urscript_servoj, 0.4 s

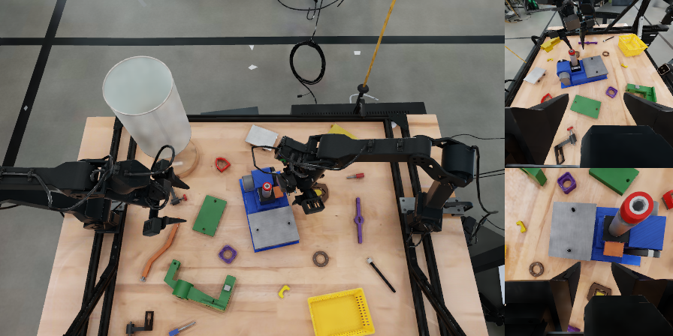R joints -14 103 73 -45 -15 -31, 59 -84 105, -18 29 -94, 94 33 -7, 45. L joints 1 45 40 -36 1 3, -3 199 213, -1 -76 -65, -100 2 -2, 80. Camera -271 15 1049, 40 1 -92, 1 -100 -1
servoj([-0.2500, 1.7957, 1.2716, -0.7876, -0.2536, -0.5484]) # right
rq_move(112) # right
servoj([0.0259, 0.7838, 0.6912, -0.6223, 0.0093, 0.0472]) # left
rq_move(0) # left

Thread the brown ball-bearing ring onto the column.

servoj([-0.2694, 1.6415, 0.9081, -0.5065, -0.4918, -0.6992]) # right
rq_move(111) # right
